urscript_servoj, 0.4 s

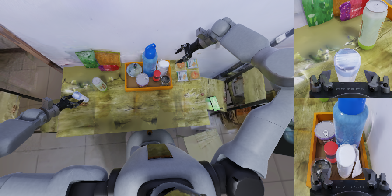R joints -140 -59 66 56 76 6 -63, 613 -205 233, 5 57 -82, 100 -8 0, 69. L joints 94 17 1 -89 -85 -11 25, 425 504 108, 56 -33 -76, -51 -86 0, 74. Camera 160 34 957, 25 -3 -97, -8 -100 1
servoj([-2.4392, -1.0250, 1.1519, 0.9770, 1.3186, 0.1116, -1.0992]) # right
rq_move(81) # right
servoj([1.6390, 0.2959, 0.0213, -1.5460, -1.4776, -0.1954, 0.4338]) # left
rq_move(69) # left

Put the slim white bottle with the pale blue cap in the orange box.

rq_move(82) # right
servoj([1.6762, 0.2485, -0.0557, -1.5272, -1.4397, -0.1553, 0.4210]) # left
rq_move(68) # left
